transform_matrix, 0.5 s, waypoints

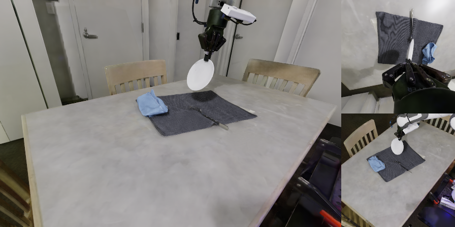R 630 -59 208, 9 9 -99, 18 98 10, 4. Camera 201 509 310, 66 -59 -46, -65 -76 4
matrix: -0.980 0.178 0.088 0.630 0.186 0.978 0.090 -0.059 -0.070 0.104 -0.992 0.208; gripper: 0.004

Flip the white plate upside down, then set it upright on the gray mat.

matrix: -0.968 0.162 0.194 0.685 0.252 0.666 0.702 -0.086 -0.016 0.728 -0.685 0.107; gripper: 0.000
